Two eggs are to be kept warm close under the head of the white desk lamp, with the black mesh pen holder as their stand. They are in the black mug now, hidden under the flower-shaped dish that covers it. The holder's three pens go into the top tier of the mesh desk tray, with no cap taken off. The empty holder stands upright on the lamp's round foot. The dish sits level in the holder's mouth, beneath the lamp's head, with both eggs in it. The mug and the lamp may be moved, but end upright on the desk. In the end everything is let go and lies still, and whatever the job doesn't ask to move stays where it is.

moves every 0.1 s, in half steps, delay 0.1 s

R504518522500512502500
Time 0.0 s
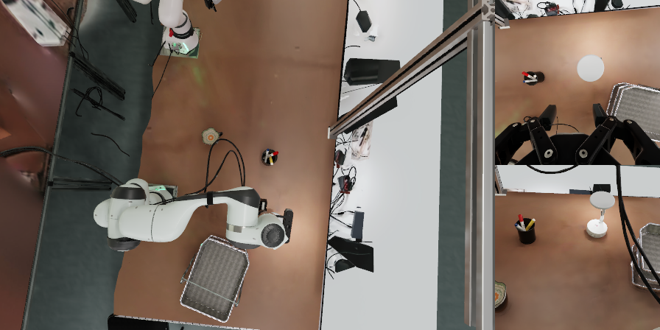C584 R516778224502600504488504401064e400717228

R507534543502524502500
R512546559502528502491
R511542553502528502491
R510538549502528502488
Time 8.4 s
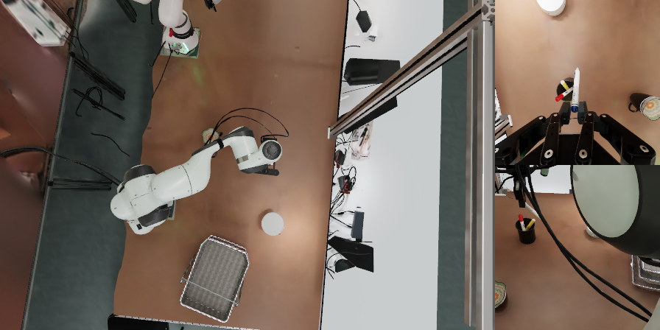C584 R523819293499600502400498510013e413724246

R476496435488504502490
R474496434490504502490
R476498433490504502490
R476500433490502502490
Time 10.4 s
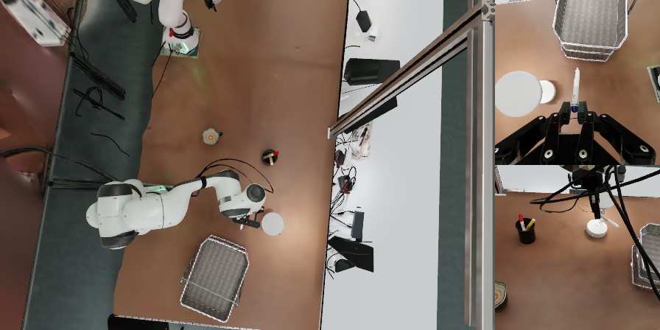C584 R500818223489594468403496523013e392714230

R478500435490502502490
R480500433490504502490
R480498433490502502490
R476498433490502502490
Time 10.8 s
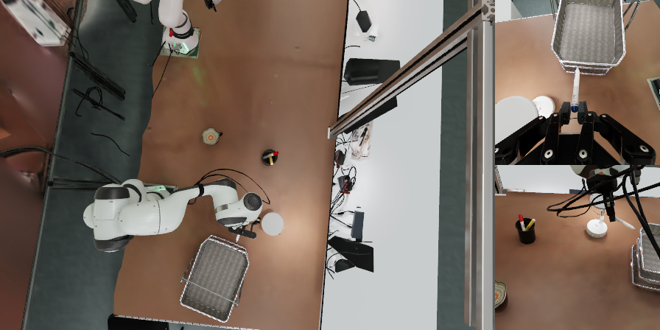C584 R496819209487592462403496525013e389714228

R476498435492502502490
R478500435490504502490
R480498433490502500490
R478498433490502500490
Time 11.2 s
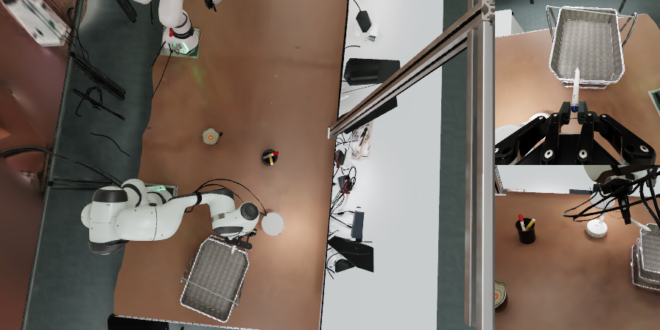C584 R491818195484589457404497528013e386714226

R478498435492502500490
R480500435490504502490
R480502435490502502490
R480504433488504502490
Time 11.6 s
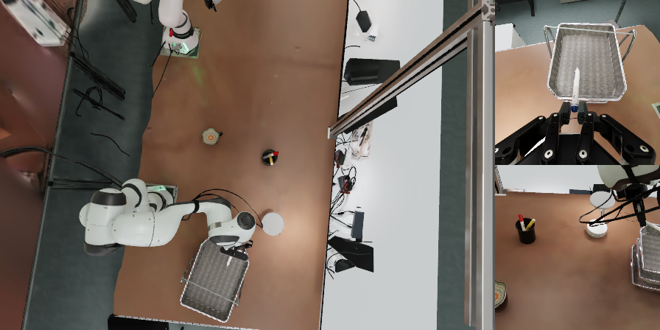C584 R486818181482585451405497530013e384713225

R480506433488504500490
R482510434488502500490
R483514436490502502490
R483520436492504502490
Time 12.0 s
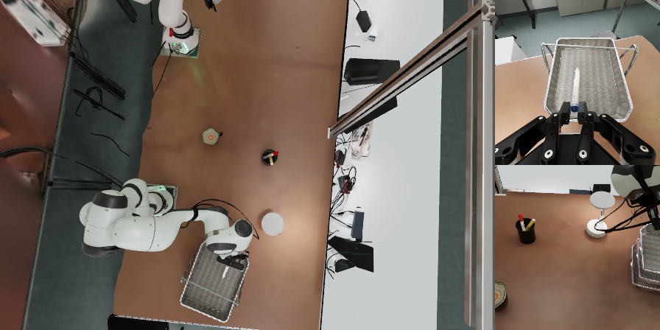C584 R481820167480581445405498533013e384714223

R483522436492502502490
R483532440490502500490
R484538444490502500490
R490544453490502502490
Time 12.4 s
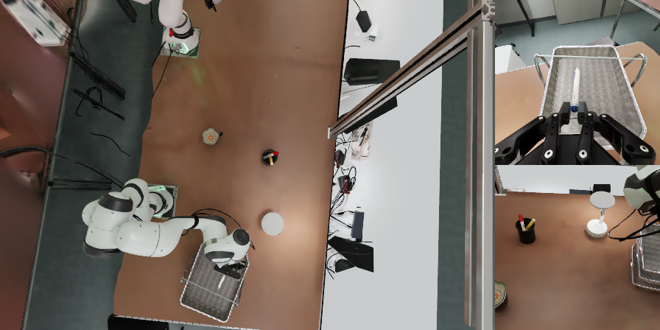C584 R476825154477577441406499535013e388714222

R491546459492502502490
R498526480
R500526488
R498528490
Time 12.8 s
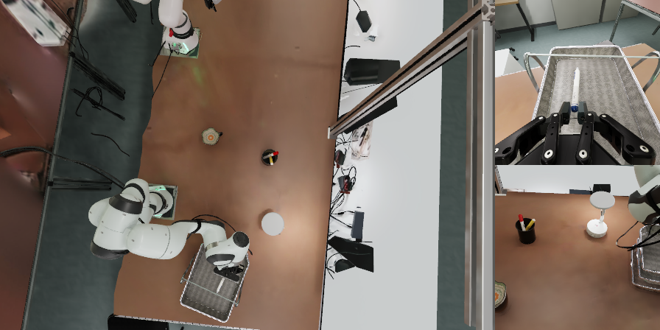C584 R475833148476574438407499536013e393715221

R498532488
R500526492
R503518495
R501520496
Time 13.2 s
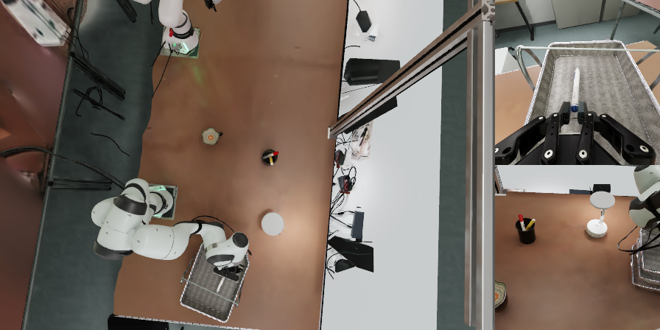C584 R474839146476575438407499536013e396716221

R501520494
R503514495
R501510496
R502510498
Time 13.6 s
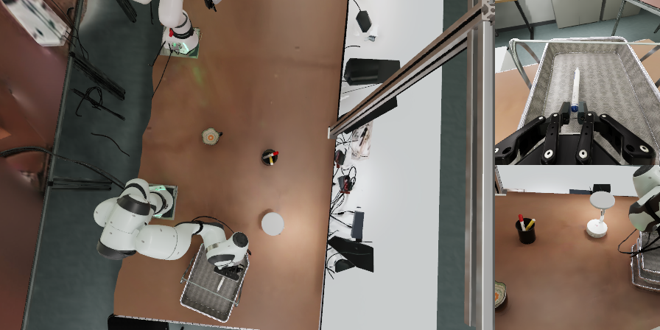C584 R474842146476575438407499536013e399717221

R502512498
R502510498
R502508498
R504502497500500498518
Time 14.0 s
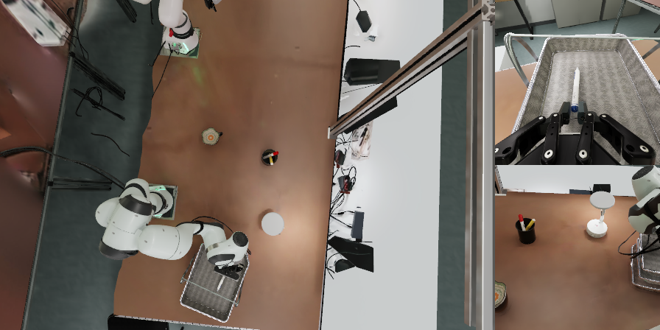C584 R474844146476574438407499536013e400717221

R502502498500500498518
R502502498498500500518
R502500498498500500513
R502500500500500500506
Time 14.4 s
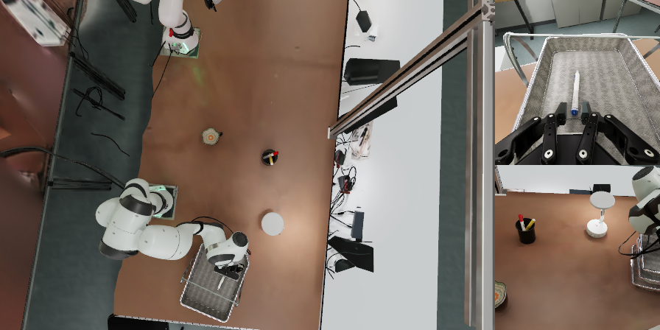C584 R474845145476574438407500536027e400717220

hold
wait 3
R504454509
R508408519
R513410542500492502500
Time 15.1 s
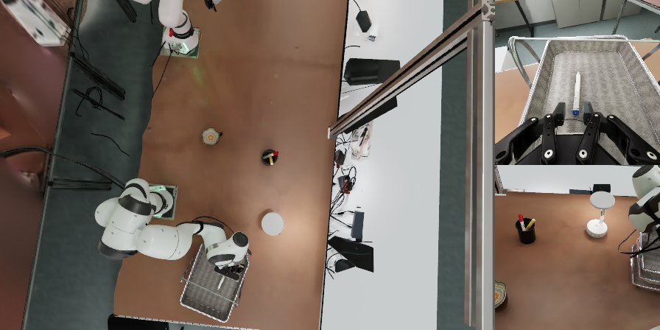C584 R475839146476575438407500535030e398717221

R514454558503484504500
R520502565505478505500
R521502563505476505500
R519502563507476503500
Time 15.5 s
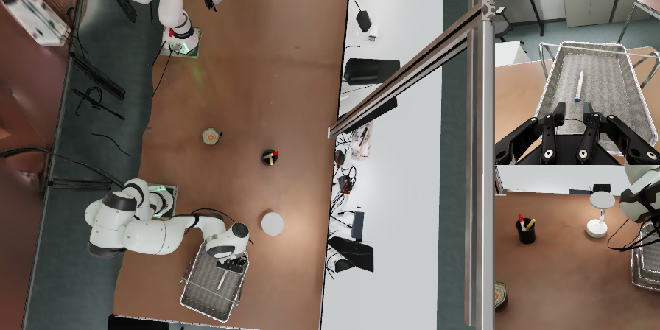C584 R479830158482575437403496523030e389714223

R520506565507476503500
R522508565507476503500
R522506567505476505500
R520506567505476505500
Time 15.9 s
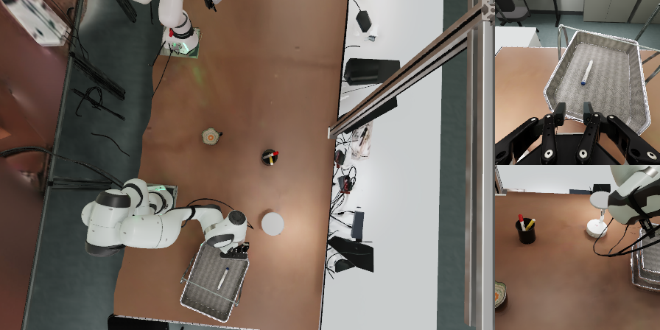C584 R484831172492578438400493504030e386714224

R522506565507476503500
R522506565507476503500
R520506565505476503500
R520506567505476505500
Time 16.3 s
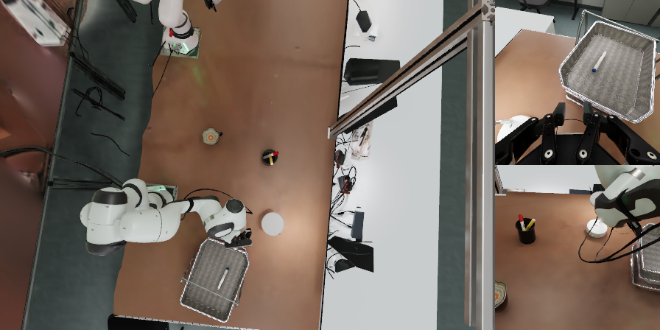C584 R489833186501580440402490485030e385713226

R522506565507476505500
R521506563507476505500
R522506565505476503500
R522508567505476503500
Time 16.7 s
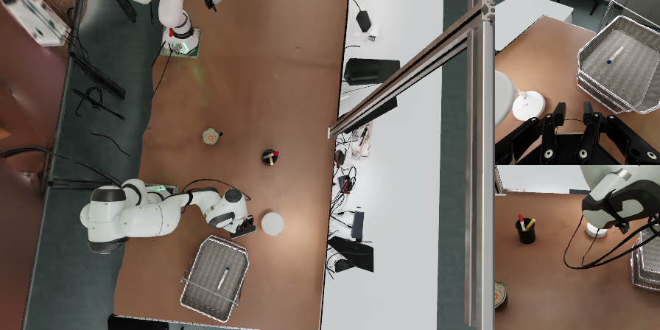C584 R494834200509583444406488467030e386713227

R524510567507476505500
R524508565507476505500
R524506567505476505500
R524508567505478503500
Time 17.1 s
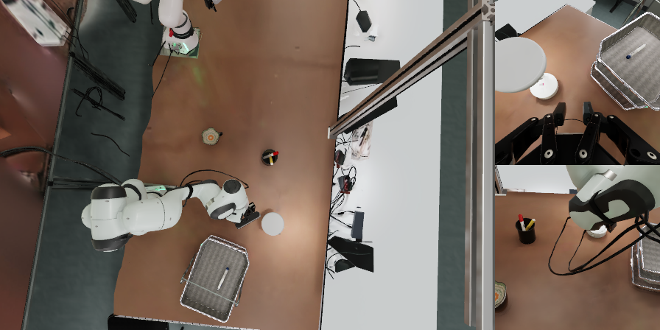C584 R499835214516585450415487450030e388714229

R524508567507478505500
R526508564507476505500
R524506565505476505500
R524506567505476503500
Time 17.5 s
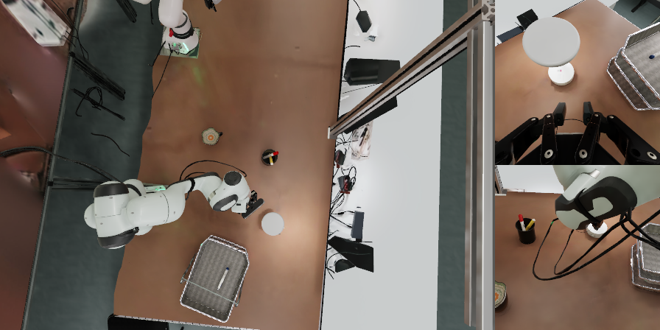C584 R504837228522588457426487435030e391714231

R524508567505476505500
R524506565507476505500
R524508565507476505500
R524506567505476503500
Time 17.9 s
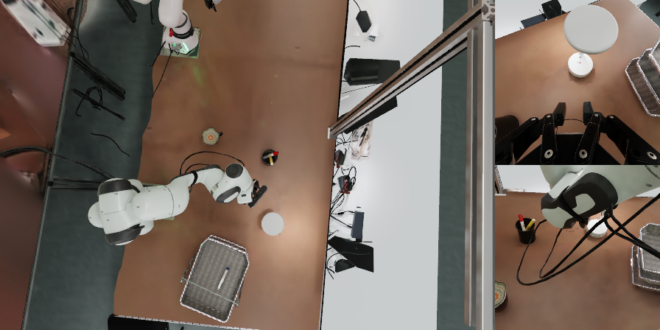C584 R509838242526590465439487421030e395715234

R524508567505476505500
R524506568505476505500
R526506564507476505500
R524506565507476505500
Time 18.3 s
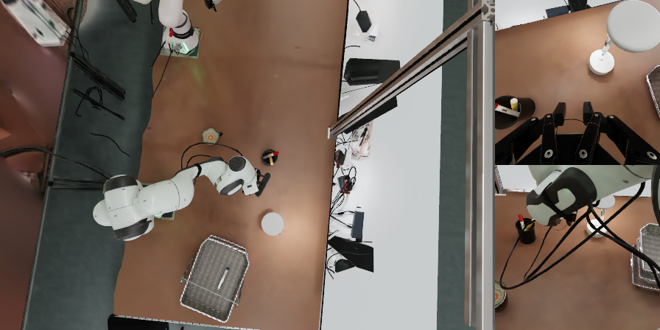C584 R514839256529592474455489411030e399717237

R524508567507476505500
R524508567505476505500
R524508568505476505500
R524506567505478505500
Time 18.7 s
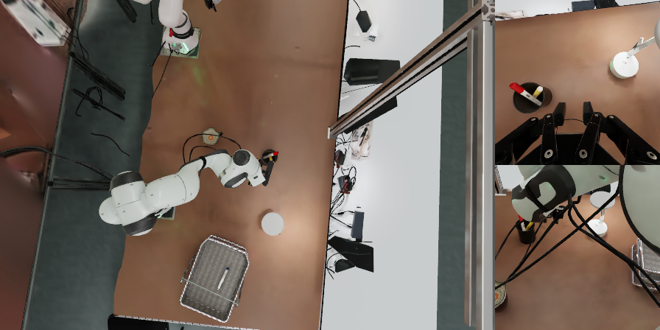C584 R519841271530594483473491404030e405719240

R526506566507476503500
R524506567507476505500
R524508567507476505500
R522506559505478505500
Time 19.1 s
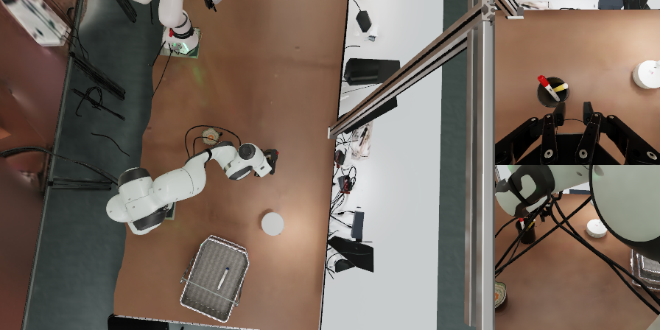C584 R523842285529595493491495401030e411722244

R518506549503482504500
R514502538503486504500
R508500521502492502500
R508502517502494502500
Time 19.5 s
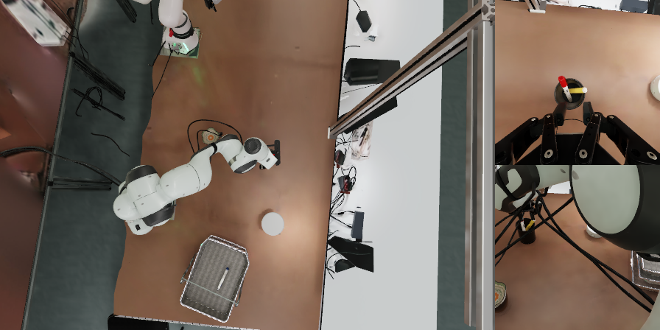C584 R527843295527596499503498400030e416725246

R506502517500492502500
R507502525502492502500
R508502517
R506502511502496502500
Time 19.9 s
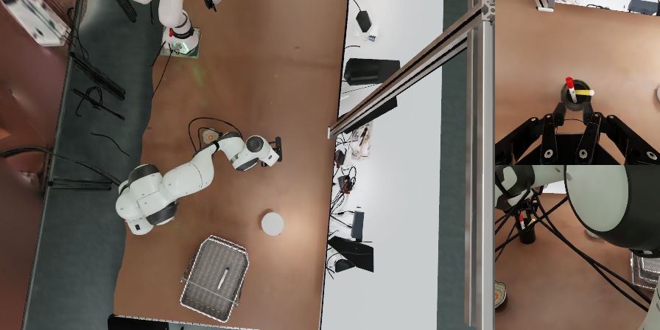C584 R528843298527596501508499400030e418727247

R505502513500494502500
R505502515500494502500
R505500515500494502500
R504502507
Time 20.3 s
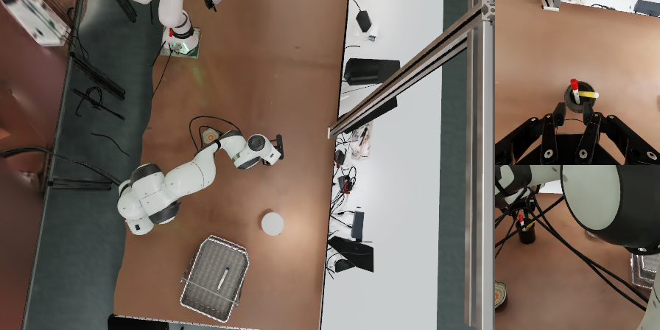C584 R529843301526597503512500401030e419728248

hold
hold
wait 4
R523510503500496500500
R546520505500492500500
